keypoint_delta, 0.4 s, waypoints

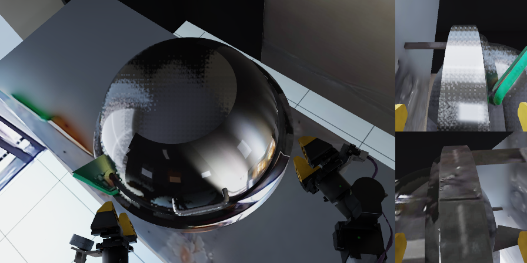R 146 763 304, -53 7 84, 1 100 -8, 93. L -296 767 174, -12 4 99, 0 -100 4, 93. Camera 995, -12 89 43, 99 13 0

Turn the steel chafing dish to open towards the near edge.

R504507507508488498505488509 L497503492483496497485497500
